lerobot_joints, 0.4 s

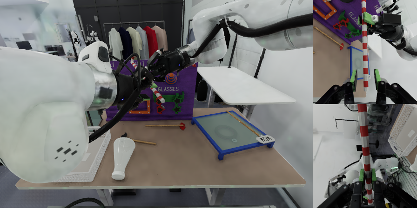R joints 16 9 7 -97 74 94 -25, 467 47 394, -37 89 -25, 26 -16 -95, 12. L joints -12 -53 -46 -153 -47 173 -54, 324 14 384, 77 -50 -39, 8 -54 84, 36. Camera -74 -17 558, 88 2 -48, 1 -100 -4
{"right_j1.pos": 16.4, "right_j2.pos": 9.1, "right_j3.pos": 6.6, "right_j4.pos": -97.3, "right_j5.pos": 74.3, "right_j6.pos": 93.7, "right_j7.pos": -24.5, "right_grip.pos": 15, "left_j1.pos": -11.7, "left_j2.pos": -53.5, "left_j3.pos": -45.6, "left_j4.pos": -152.9, "left_j5.pos": -47.4, "left_j6.pos": 173.2, "left_j7.pos": -53.8, "left_grip.pos": 44}

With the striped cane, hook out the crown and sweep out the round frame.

{"right_j1.pos": 16.4, "right_j2.pos": 9.1, "right_j3.pos": 6.6, "right_j4.pos": -97.3, "right_j5.pos": 74.3, "right_j6.pos": 93.7, "right_j7.pos": -24.5, "right_grip.pos": 0, "left_j1.pos": -10.4, "left_j2.pos": -49.3, "left_j3.pos": -46.9, "left_j4.pos": -151.5, "left_j5.pos": -47.3, "left_j6.pos": 176.6, "left_j7.pos": -53.1, "left_grip.pos": 44}
